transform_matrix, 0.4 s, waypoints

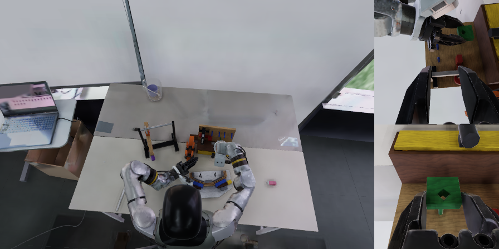R 402 -166 106, 50 -5 -87, 9 100 -1, 34. L 298 -44 152, 60 -80 -2, 5 7 -100, 26. Camera -90 -17 1136, 51 2 -86, 4 -100 0
right matrix: -0.864 0.087 0.497 0.402 0.071 0.996 -0.050 -0.166 -0.499 -0.008 -0.866 0.106; gripper: 0.034
left matrix: -0.796 0.050 0.604 0.298 -0.600 0.068 -0.797 -0.044 -0.081 -0.996 -0.025 0.152; gripper: 0.026

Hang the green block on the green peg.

right matrix: -0.872 0.096 0.481 0.408 0.088 0.995 -0.039 -0.168 -0.482 0.008 -0.876 0.106; gripper: 0.000
left matrix: -0.794 0.052 0.605 0.298 -0.602 0.067 -0.796 -0.044 -0.082 -0.996 -0.022 0.152; gripper: 0.027
